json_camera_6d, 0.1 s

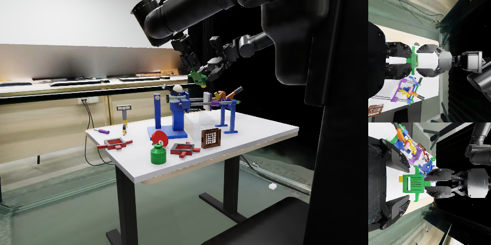R 74 -205 1165, -68 64 -36, -61 -22 76, 76. L 45 -254 1127, 42 73 55, 61 22 -76, 18. Camera 313, 0 -96 -26
{"right": {"position": [0.074, -0.205, 1.165], "rotation": [-0.408, -0.738, -0.537, -0.612, -0.215, 0.761], "gripper": 0.076}, "left": {"position": [0.045, -0.254, 1.127], "rotation": [0.671, -0.651, 0.355, 0.613, 0.219, -0.759], "gripper": 0.018}}

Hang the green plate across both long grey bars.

{"right": {"position": [0.098, -0.227, 1.178], "rotation": [-0.411, -0.736, -0.538, -0.611, -0.215, 0.761], "gripper": 0.076}, "left": {"position": [0.045, -0.254, 1.127], "rotation": [0.671, -0.650, 0.356, 0.615, 0.220, -0.758], "gripper": 0.000}}
